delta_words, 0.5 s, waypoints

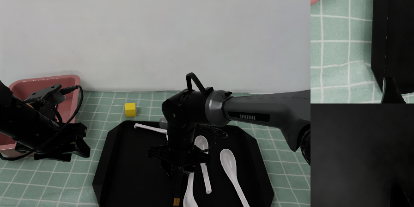R 52 511 318, 0 100 1, 99 0 -17, 26. L -168 382 284, 37 90 22, 93 -37 -3, 39. Camera 529, -1 66 75, 100 1 0

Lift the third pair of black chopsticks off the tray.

R right 5 down 9 tipnear 1 tipright 1 close 26 L left 1 down 1 tipaway 0
